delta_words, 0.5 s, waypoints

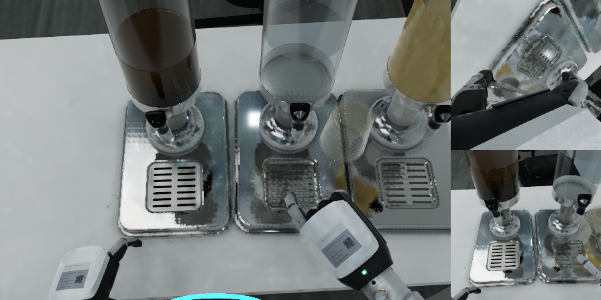R 124 741 252, -6 83 56, -65 -46 61, 96, tips 12 79 173, 12 196 176, -1 112 104, -22 117 102, -41 127 102. L -166 803 181, 64 75 16, -13 -10 99, 96, tips 13 81 167, 16 200 176, 17 112 102, 38 117 96, 57 126 94. Camera 852, -2 89 46, 100 3 0

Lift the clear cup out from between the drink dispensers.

R right 38 up 11 away 46 tipaway 20 ccw 11 tipright 30
